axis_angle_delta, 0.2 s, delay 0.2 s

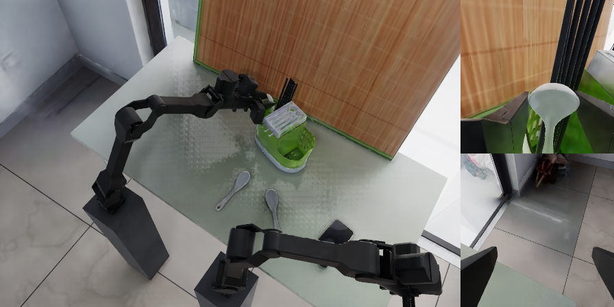R 188 -649 251, 30 -68 -67, -92 -40 0, 86. L 544 -30 162, 73 -61 -30, -58 -79 20, 35. Camera -211 -385 1183, 43 29 -86, 56 -83 0

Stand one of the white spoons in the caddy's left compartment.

right position: 0.0 0.0 0.0; gripper: 8.6
left position: 0.0 0.0 0.0; rotation: 0.34 0.94 0.00 0.2; gripper: 4.7
